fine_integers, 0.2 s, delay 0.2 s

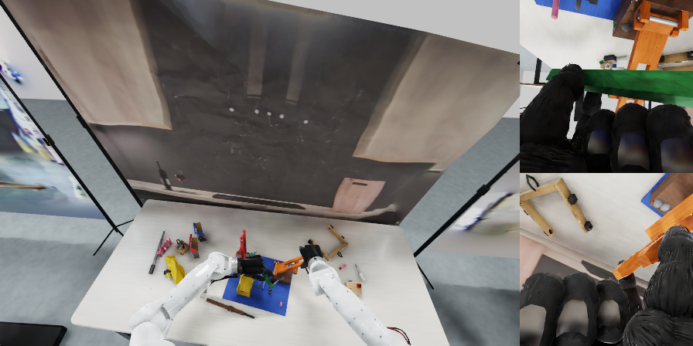R 457 -230 213, 8 31 -95, -98 21 -1, 42, tips -11 -113 187, -13 -171 185, -4 -125 121, 9 -127 110, 20 -126 101. L 389 -62 155, -50 -61 -62, 56 -77 30, 13, tips 7 127 182, 1 160 181, 1 125 124, 13 124 111, 23 124 101. Camera -57 -39 1274, 71 3 -71, 5 -100 1
45662,-22953,21297,-18061,22264,2836,4170,-1123,-11263,18667,-1333,-17133,18527,-378,-12494,12062,877,-12741,11049,1986,-12564,10053,38935,-6198,15521,23643,5921,-9576,1288,737,12748,18220,64,16001,18073,114,12453,12397,1285,12444,11106,2328,12371,10110

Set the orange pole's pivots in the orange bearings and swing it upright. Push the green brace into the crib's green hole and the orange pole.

46758,-17391,24240,-18884,22933,1791,0,-1123,-11263,18667,-1379,-17198,18552,-379,-12494,12062,877,-12741,11049,1981,-12564,10045,38923,-6205,15523,23637,5918,-9570,0,720,12740,18229,50,16030,18091,116,12453,12399,1285,12444,11106,2332,12371,10115
